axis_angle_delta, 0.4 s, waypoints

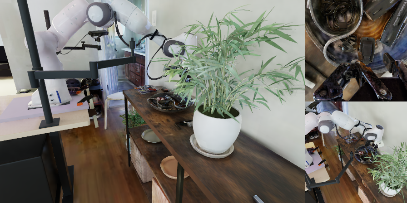R 679 -302 82, -3 1 -100, 78 63 -1, 45. Camera 118 -1128 423, 37 86 -36, 92 -40 0

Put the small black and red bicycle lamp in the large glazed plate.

position: -1.7 1.4 7.0; rotation: 0.88 0.34 0.32 0.2; gripper: 8.7
